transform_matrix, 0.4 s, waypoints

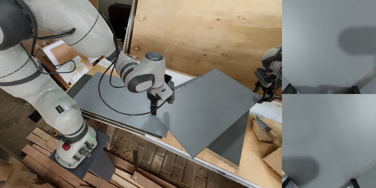R 635 -419 128, -1 8 -100, 95 31 1, 75. L 294 111 120, 3 -9 -100, -95 -31 0, 75. Camera -123 -5 744, 59 28 -76, 43 -90 0
right matrix: -0.311 0.950 -0.015 0.635 0.947 0.312 0.075 -0.419 0.076 0.010 -0.997 0.128; gripper: 0.075
left matrix: 0.310 -0.950 0.025 0.294 -0.946 -0.311 -0.086 0.111 0.090 0.003 -0.996 0.120; gripper: 0.075

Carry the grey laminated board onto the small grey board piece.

right matrix: -0.593 0.800 -0.088 0.717 0.794 0.600 0.101 -0.419 0.133 -0.010 -0.991 0.120; gripper: 0.036
left matrix: 0.587 -0.805 0.078 0.258 -0.797 -0.593 -0.113 -0.057 0.137 0.004 -0.990 0.118; gripper: 0.036
